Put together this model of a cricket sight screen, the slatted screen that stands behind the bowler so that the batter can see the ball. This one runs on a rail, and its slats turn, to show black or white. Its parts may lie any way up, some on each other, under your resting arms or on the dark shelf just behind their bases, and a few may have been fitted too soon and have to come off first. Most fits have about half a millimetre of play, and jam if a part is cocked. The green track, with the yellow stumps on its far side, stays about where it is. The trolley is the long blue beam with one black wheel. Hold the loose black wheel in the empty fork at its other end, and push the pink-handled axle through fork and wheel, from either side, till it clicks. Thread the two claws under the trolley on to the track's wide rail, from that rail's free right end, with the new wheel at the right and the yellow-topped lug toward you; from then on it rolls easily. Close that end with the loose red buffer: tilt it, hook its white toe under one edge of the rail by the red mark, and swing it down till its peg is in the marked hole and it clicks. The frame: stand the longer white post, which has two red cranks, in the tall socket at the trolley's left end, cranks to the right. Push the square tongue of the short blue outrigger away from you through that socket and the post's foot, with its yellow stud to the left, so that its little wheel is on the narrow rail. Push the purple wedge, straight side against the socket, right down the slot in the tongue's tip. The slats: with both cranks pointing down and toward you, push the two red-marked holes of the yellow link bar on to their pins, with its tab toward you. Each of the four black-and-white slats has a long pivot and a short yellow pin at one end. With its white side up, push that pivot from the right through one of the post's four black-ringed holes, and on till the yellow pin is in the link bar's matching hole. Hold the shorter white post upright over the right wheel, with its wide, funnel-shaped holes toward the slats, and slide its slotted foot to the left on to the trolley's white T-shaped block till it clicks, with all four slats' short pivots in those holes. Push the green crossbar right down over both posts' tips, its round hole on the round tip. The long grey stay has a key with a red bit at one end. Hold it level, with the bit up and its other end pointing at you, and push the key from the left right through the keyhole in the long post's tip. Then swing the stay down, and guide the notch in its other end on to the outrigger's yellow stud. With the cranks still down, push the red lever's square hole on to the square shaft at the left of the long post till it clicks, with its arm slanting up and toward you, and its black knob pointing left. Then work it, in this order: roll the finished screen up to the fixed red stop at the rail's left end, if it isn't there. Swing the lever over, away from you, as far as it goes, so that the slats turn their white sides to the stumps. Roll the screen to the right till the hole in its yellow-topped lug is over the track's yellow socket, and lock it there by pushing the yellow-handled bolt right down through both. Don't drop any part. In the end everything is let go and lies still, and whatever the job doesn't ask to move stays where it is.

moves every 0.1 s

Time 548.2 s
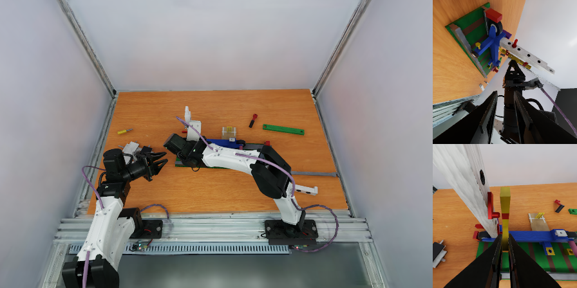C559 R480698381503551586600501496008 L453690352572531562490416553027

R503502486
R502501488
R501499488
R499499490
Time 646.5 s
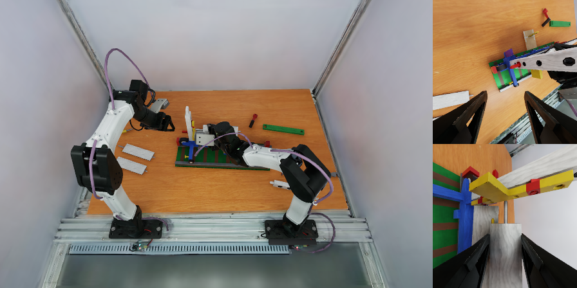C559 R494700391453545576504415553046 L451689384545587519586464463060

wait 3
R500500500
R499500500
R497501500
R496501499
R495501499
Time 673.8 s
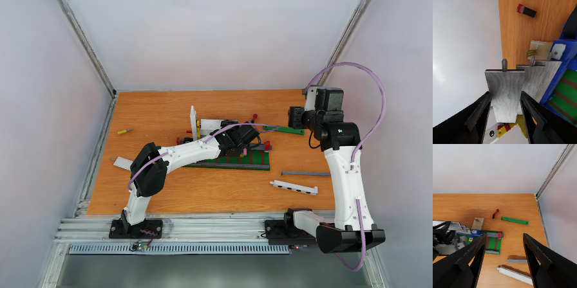C559 R573651374496562578600501504057 L512689388491549587494587451046

hold
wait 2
L498500501
L495499503
L492499503
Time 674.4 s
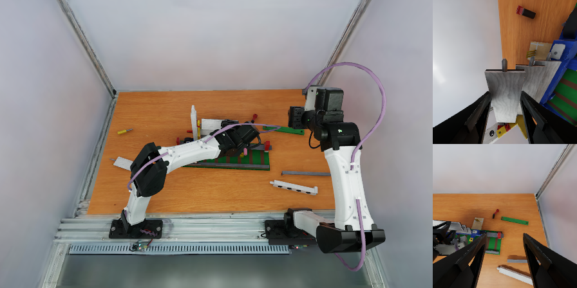C559 R573651374496562578600501504057 L512689388492549587494587451046

L490500502
L488500500
L485500499499499500490
L483500498
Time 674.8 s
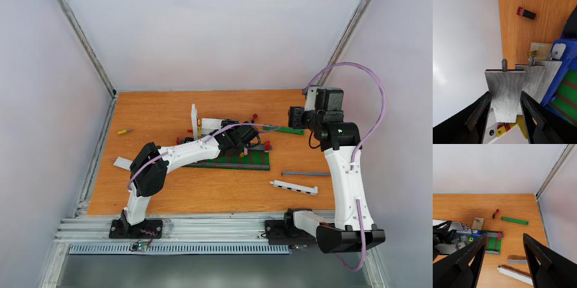C559 R573651374496562578600501504057 L513689388493548587493587451046

L481499498
L480499498
L480500499
L479500499
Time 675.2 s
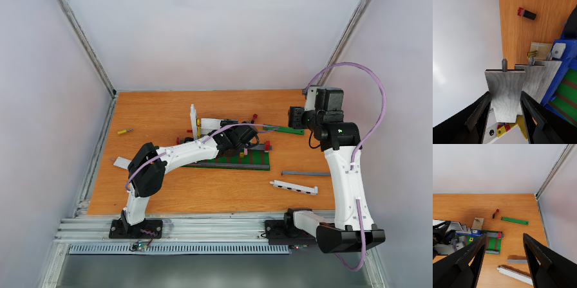C559 R573651374496562578600501504057 L512688388494548587494587451046

L478501500
L477501500499498502490
L476502500498497502490
L476502500498497502490
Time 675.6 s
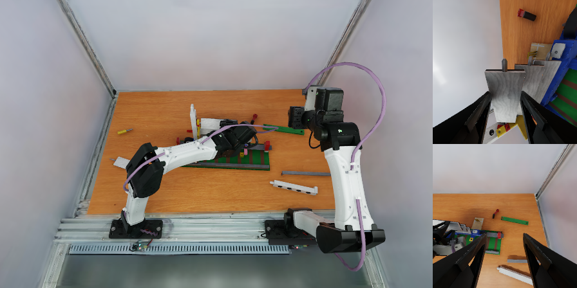C559 R573651374496562578600501504057 L512688388495548588494587452046

L476502501498497502490
L476502501498497503490
L476502501498496503490
L476502501498496503490
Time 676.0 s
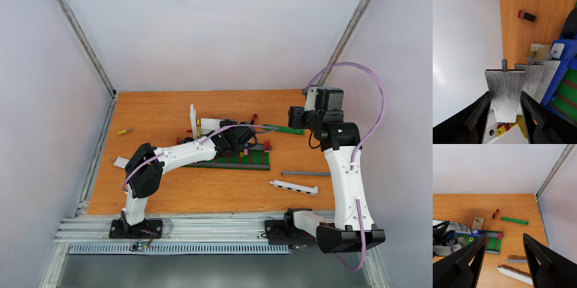C559 R573651374496562578600501504057 L512688387496548588494587452046

L477502501498496503490
L478503503499495503490
L485502503499496503490
L500500497
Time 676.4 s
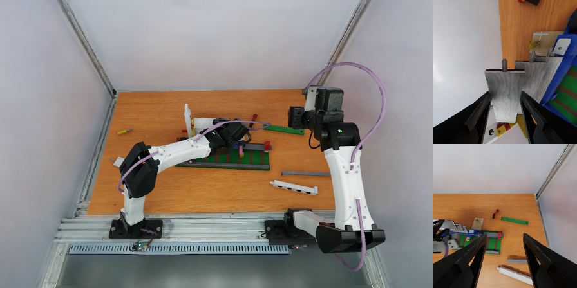C559 R573651374496562578600501504057 L505688389492550586495586450046

L505501494
L505500495
L504500496
L503499498
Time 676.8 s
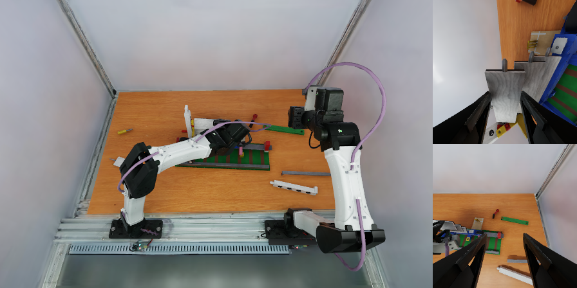C559 R573651374496562578600501504057 L505689388491550586494586449046

L503499500
L502499501
L502499501
L502499501
L502499501
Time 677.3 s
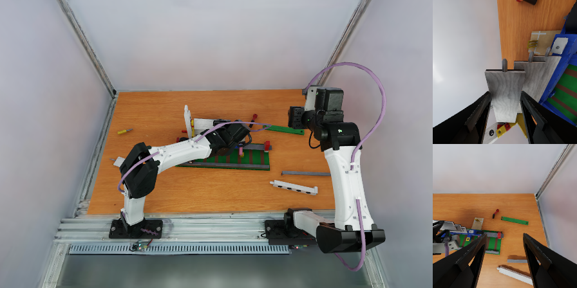C559 R573651374496562578600501504057 L505689388491550586494586449046

L501499501501500500514
L500499501500500500514
L501500500500500499512
L506506498496503496500
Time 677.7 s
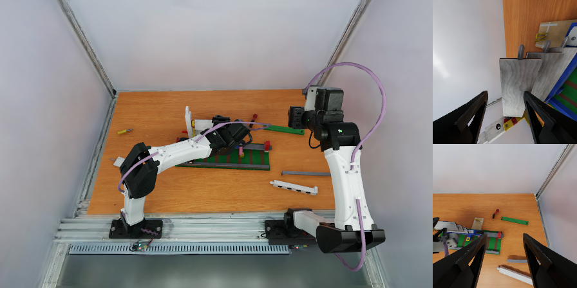C559 R573651374496562578600501504057 L502686389486545588492588454058

L509507487494504496500
L509505477493504496500
L510501469492504495500
L512497463492504493500
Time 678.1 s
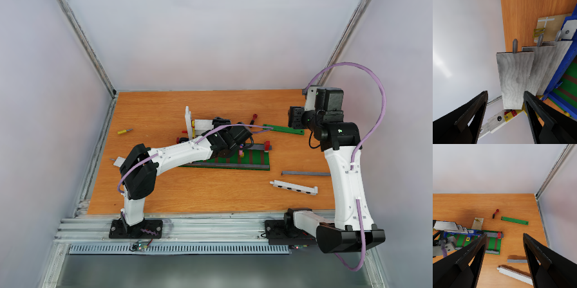C559 R573651374496562578600501504057 L502684385483544588488588453058

L508490460492502489500
L503485458492501487500
L493476454492498482500
L486469451492496477500
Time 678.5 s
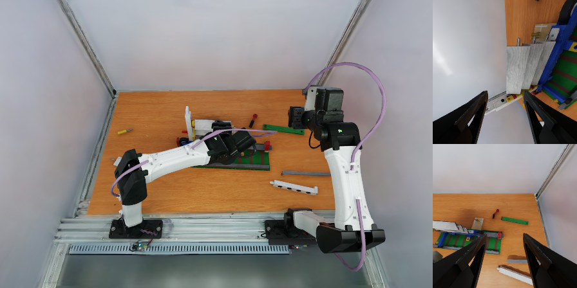C559 R573651374496562578600501504057 L502674374486545588495589454058

L476468456491492473500
L469472463490489471500
L463486474488485472500
L462499481486484474500
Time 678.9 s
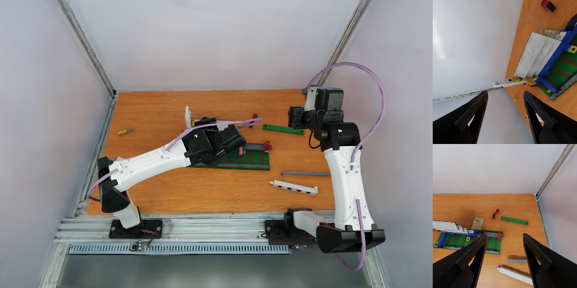C559 R573651374496562578600501504057 L491658365488546588521588457058

L464511486484483475500
L466518489483482475500
L468522492483481474500
L470524492483481474500
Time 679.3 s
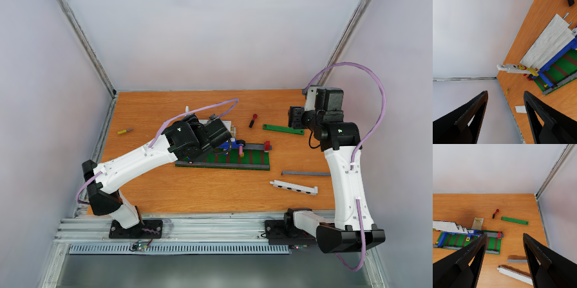C559 R573651374496562578600501504057 L478655364480551584544581461058

L472527492483481474500
L474530492482480474500
L476533491482480474500
L478536491482479475500
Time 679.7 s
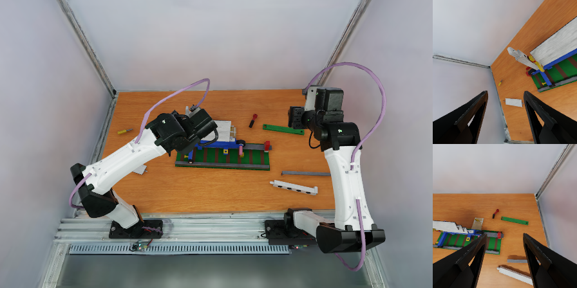C559 R573651374496562578600501504057 L466655365474558577565570470058

L480539490482479475500
L480541490482479476500
L481544489481478476500
L483546489481478476500
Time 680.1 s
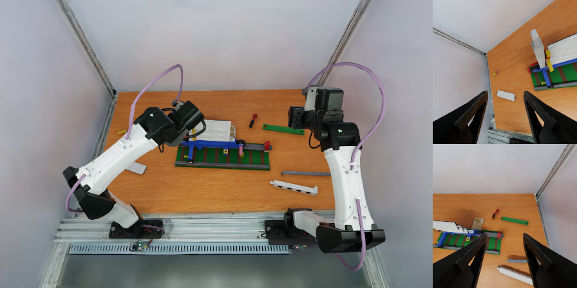C559 R573651374496562578600501504057 L456658366468566568581556483058

L485547488481478476500
L487548487481478476500
L488547486481477476500
L489547486482477476500
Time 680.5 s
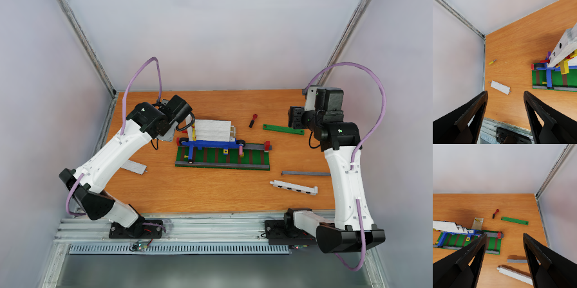C559 R573651374496562578600501504057 L448663367465574558589545498058

L491547486482476476500
L492548485482476476500
L494547485482476475500
L495548485483476475500
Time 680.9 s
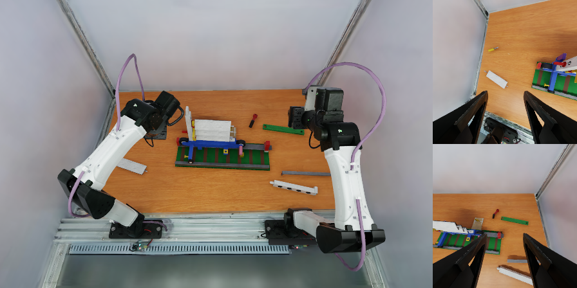C559 R573651374496562578600501504057 L438670366463582543593532519058

L496548485483476475500
L497548486483476474500
L499547488484475474500
L501547489485475473500
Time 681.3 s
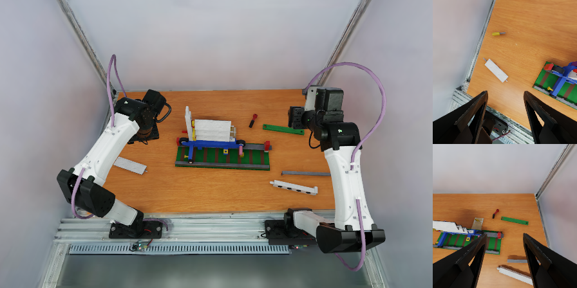C559 R573651374496562578600501504057 L430677365465589528589522539058

L503549491485475473500
L504550492485475472500
L504551494485475472500
L504551495486475472500
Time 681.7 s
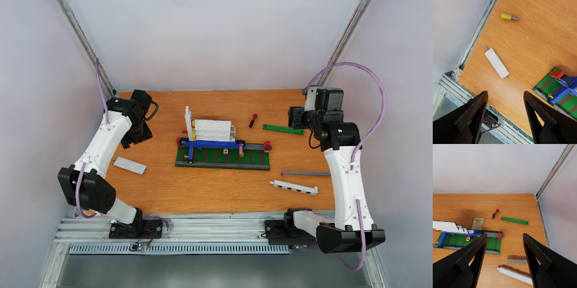C559 R573651374496562578600501504057 L423685364472595515580514558058

L505549497487476472500
L507546497489479472500
L511541498490482474500
L514537498492485476500
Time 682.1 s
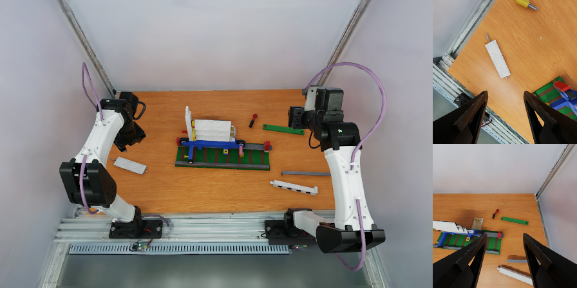C559 R573651374496562578600501504057 L417693364481598506569509572058

L516533499493488477500
L516532498493489478500
L516530497493490479500
L517528497493491480500
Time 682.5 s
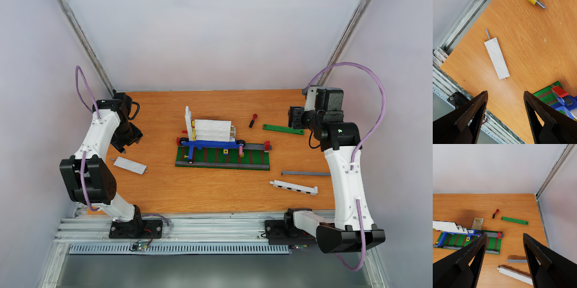C559 R573651374496562578600501504057 L414696365487599504564506577058

L518528496493492481500
L518527496493492481500
L518527496494492481500
L520524496494493482500
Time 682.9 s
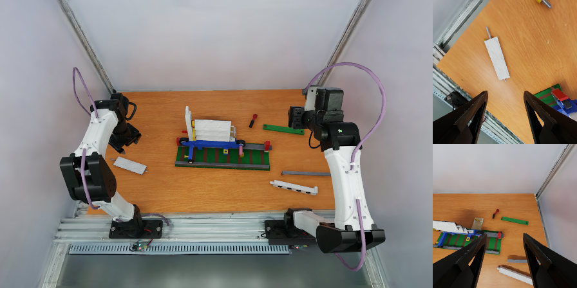C559 R573651374496562578600501504057 L413698366489599503561505579058

L521522495494494483500
L523521496495495483500
L523520495495495484500
L523520495495495484500
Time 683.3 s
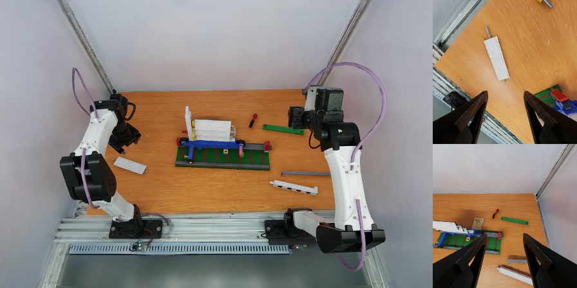C559 R573651374496562578600501504057 L412699366490599502560504580058

L523520494494495484500
L521517495495496485500
L519510498497497486500
L517503500500498489500
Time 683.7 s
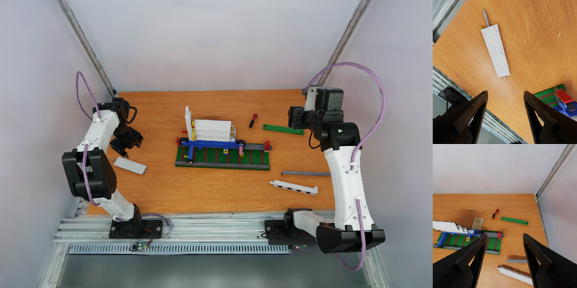C559 R573651374496562578600501504057 L414704364496600496558505582058

L514499501501499491500
L511499501501500493500
L508499501501501495500
L505499500501501497500
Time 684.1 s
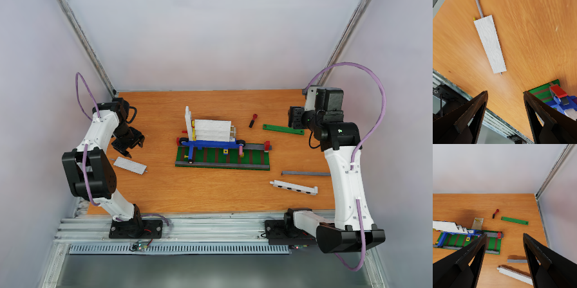C559 R573651374496562578600501504057 L417704365503600497557500582058

L502499500
hold
hold
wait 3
L488508502499496498500
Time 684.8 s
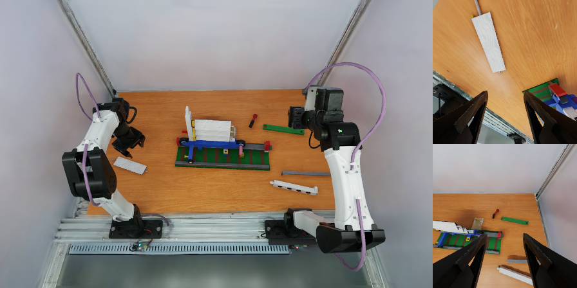C559 R573651374496562578600501504057 L418704365505600497556499583058

L478518504498492494500
L473523505497490493500
L470530506496490492500
L472532507496492492500
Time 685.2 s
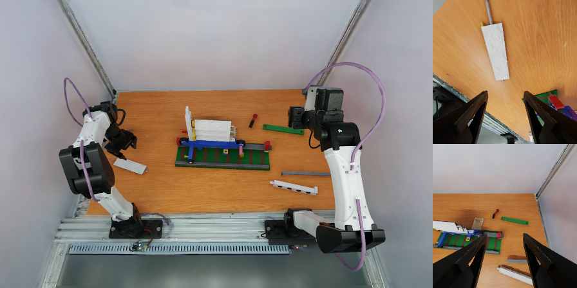C559 R573651374496562578600501504057 L409708365509600496547499588058

L471531507497493492500
L476525506498495494500
L479522506499497495500
L483518507500499496500
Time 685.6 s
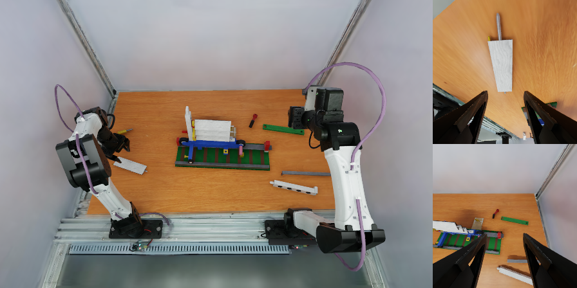C559 R573651374496562578600501504057 L401716366515599494540500592058

L483517506500499497500
L484515506499499498500
L487512506
L491507507500500498500
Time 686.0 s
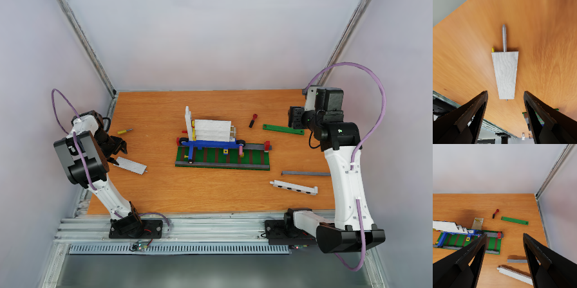C559 R573651374496562578600501504057 L396722366518598492538500592058

L491505507
L491504508
L490504508501499499500
L490505508
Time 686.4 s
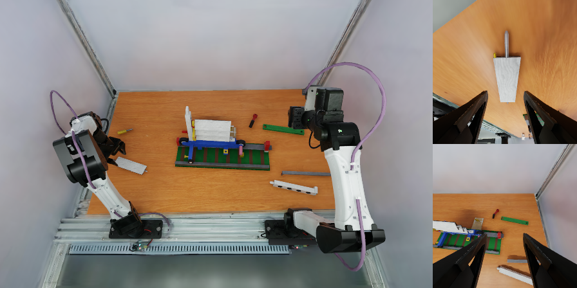C559 R573651374496562578600501504057 L394723365518598492538501593058

L490505508
L491504508
L494501508
L496500508
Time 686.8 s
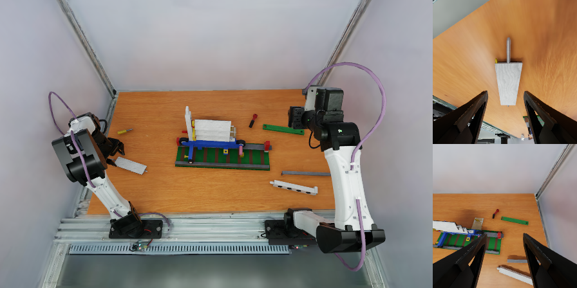C559 R573651374496562578600501504057 L392725366519598492537501593058

L497499507
L497499507
L497499507
L498499506
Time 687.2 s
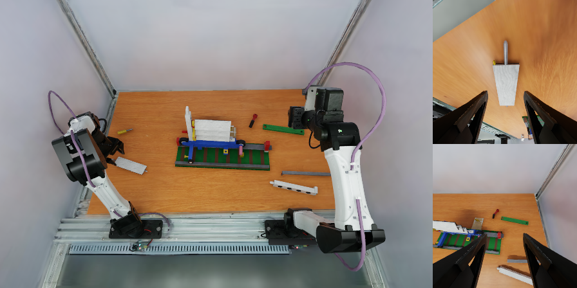C559 R573651374496562578600501504057 L392724367518598493537500593058

L499500503
hold
hold
hold
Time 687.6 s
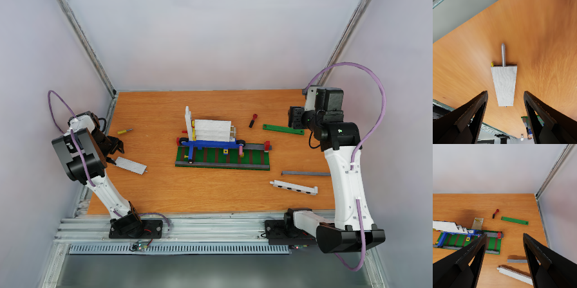C559 R573651374496562578600501504057 L391725368519598493537499593058

hold
hold
L501500498499500500513
L501500498499500500513
L501500498499499500509
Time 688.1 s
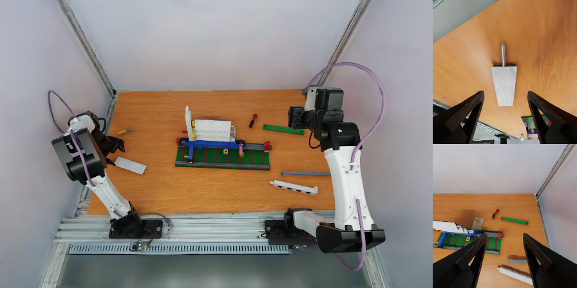C559 R573651374496562578600501504057 L391725368519598494537499593070

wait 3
L502506500
L504511501
L505516500
L506520500499500500500
L505518498
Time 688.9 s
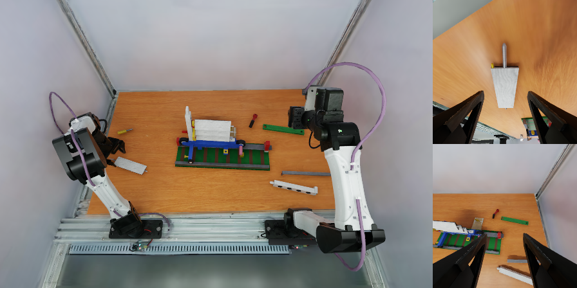C559 R573651374496562578600501504057 L391726367519598493536500593070

L505517499
L505515500
L505515500
L506515499
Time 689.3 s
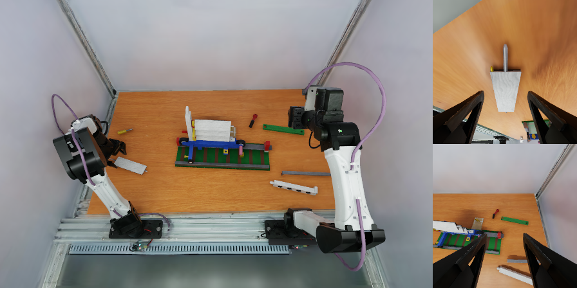C559 R573651374496562578600501504057 L392729367519598492536500593070

L507516498499501500500
L508516497
L507514497
L506511498
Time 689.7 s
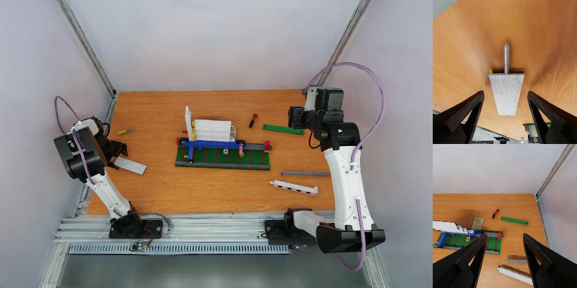C559 R573651374496562578600501504057 L392732366520598492536501593070

L505508499
L505507500
L505507499
L505507499
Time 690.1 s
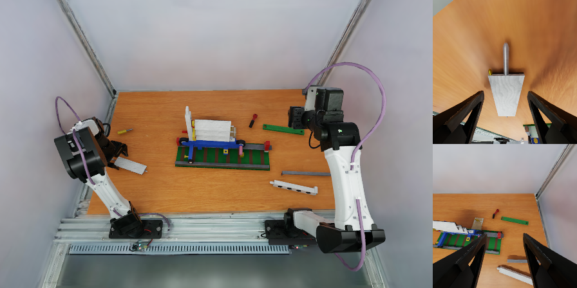C559 R573651374496562578600501504057 L393732367520598492536500593070

L505506499
L502503500
hold
hold
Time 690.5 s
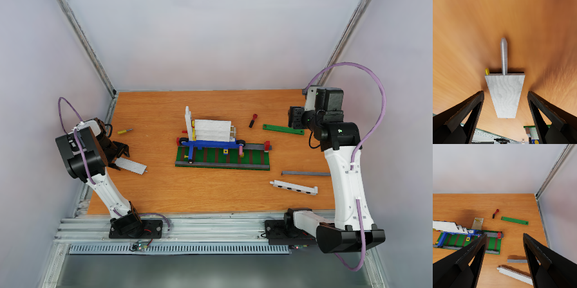C559 R573651374496562578600501504057 L394734367519598492537500593070

hold
L500500499499500499465
L500500499499500499465
L500500499499500500475
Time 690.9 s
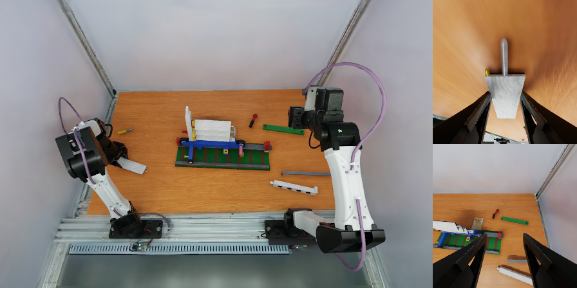C559 R573651374496562578600501504057 L394734366519598492537501593046

L500499499500500500490
L500499499500500500490
L500500499500500500490
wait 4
L501490497498499499490
L503481494497499498490
L506472495497498499490
L508464499498496500490
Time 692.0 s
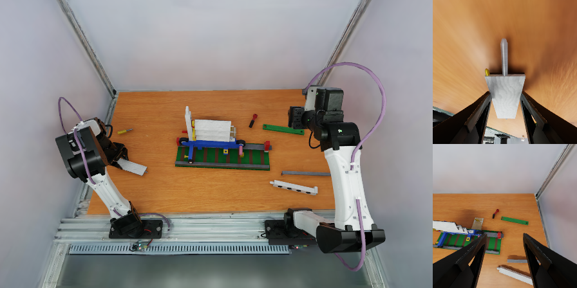C559 R573651374496562578600501504057 L395732364522597487536504593046

L518454506500496504490
L530447508502497507490
L541440507503499511490
L544437503504499514490
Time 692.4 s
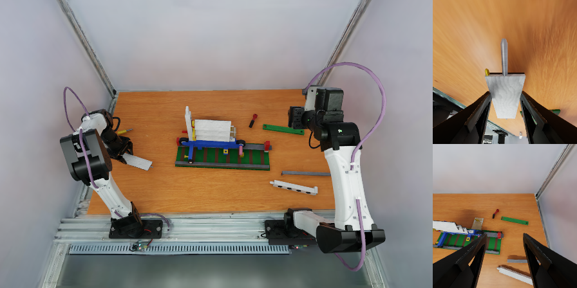C559 R573651374496562578600501504057 L405721366517598488537506593046

L542437499506498518490
L540438497509498521490
L539441495513498522490
L537443495517499522490
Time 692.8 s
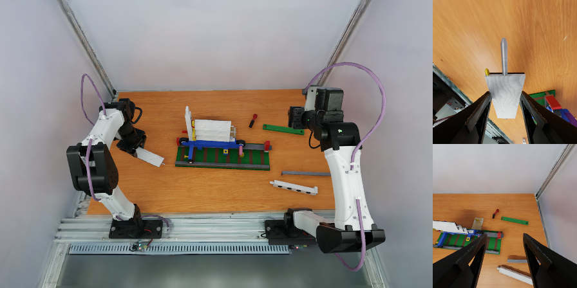C559 R573651374496562578600501504057 L421706366499600495541505591046

L533447497521498520490
L530450500524498519490
L530453504527498516490
L531455507529498513490
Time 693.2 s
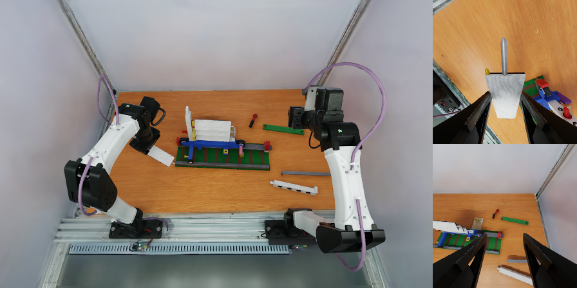C559 R573651374496562578600501504057 L433695364485598511545497589046

L532457509530498508490
L532458513532498504490
L525464515528497501490
L527465516528497498490
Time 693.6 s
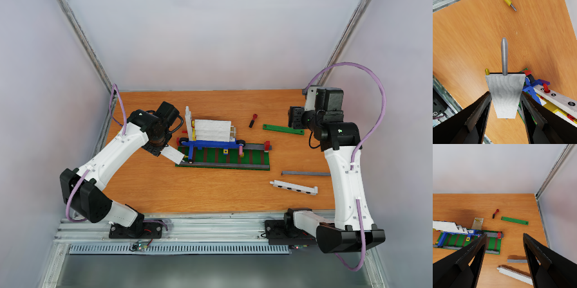C559 R573651374496562578600501504057 L446687363480592534550480584046

L530467515527497496490
L531468514526498495490
L536467512526499492490
L537466512526498489490
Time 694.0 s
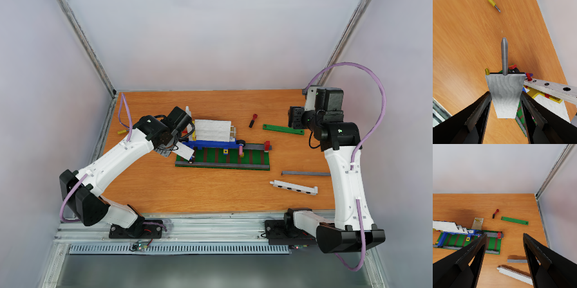C559 R573651374496562578600501504057 L457682364484586549551465578046

L537467511525498488490
L540469510524499486490
L541470510522498485490
L542471510522498484490
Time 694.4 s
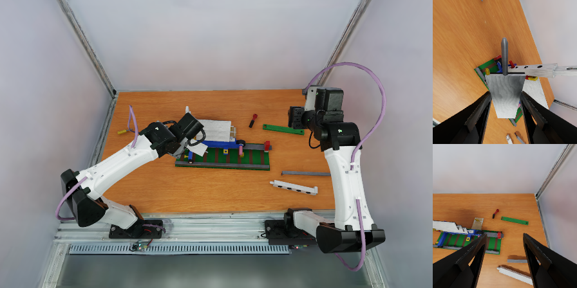C559 R573651374496562578600501504057 L469677363494578562549449570046

L545473510520498482490
L547474511519498480490
L548477511517498480490
L550482514515498479490
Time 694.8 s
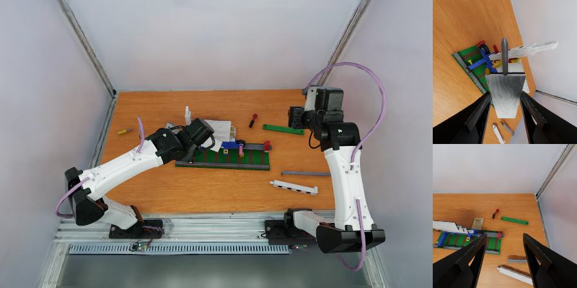C559 R573651374496562578600501504057 L483673364506570571542434562046

L552484515514499478490
L550485517512498478490
L548488524511497477490
L546490530510497477490
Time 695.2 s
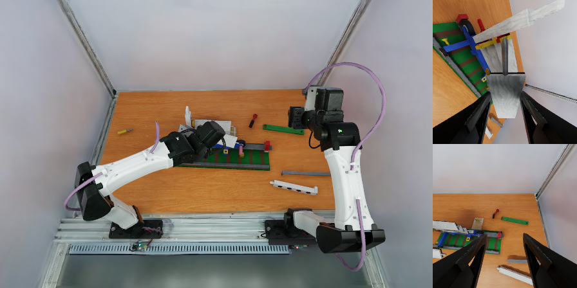C559 R573651374496562578600501504057 L496675367516564575532425558046

L538489530509497479490
L531493535508496480490
L524495541507495481490
L516494536507495484490
